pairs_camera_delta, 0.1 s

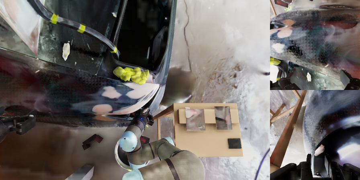R 61 115 1127, 29 -37 88, -87 -48 9, 30. L -351 64 603, 1 -28 96, -99 -13 -3, 87. Camera 2003, 6 -23 -97

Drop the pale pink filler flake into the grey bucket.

R: position x=-1 y=-1 z=+3 rotation rx=+0.1 ry=+0.0 rz=+0.0 grip=-1
